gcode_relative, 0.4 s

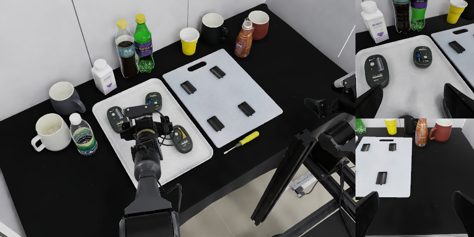R 101 -309 178, 86 -1 -52, -2 -100 -1, 101. L 325 157 127, 74 -35 -58, -40 -92 5, 83. Camera -196 373 952, 48 -30 -83, -53 -85 0

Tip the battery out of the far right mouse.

T2 G91 G1 X35.0 Y-27.0 Z-19.3 A-0.2 B-2.6 C0.5 S81.6
